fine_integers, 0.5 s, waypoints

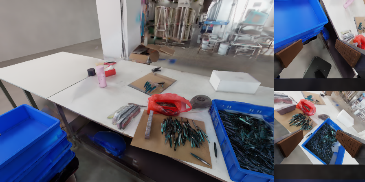R 323 -503 388, 76 1 -64, 32 -88 36, 75. L 287 490 337, 57 0 -82, 50 -80 35, 75. Base. Head 0 32. Camera 15 0 699, 85 0 -53, 0 -100 0
32296,-50319,38813,25934,6697,12102,7540,28749,49025,33681,26791,9049,8443,7480,0,0,0,0,5559

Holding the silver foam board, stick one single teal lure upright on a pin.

32317,-50292,38832,25923,6699,12119,7540,28769,49020,33696,26777,9061,8450,7480,2392,-768,267,0,5559
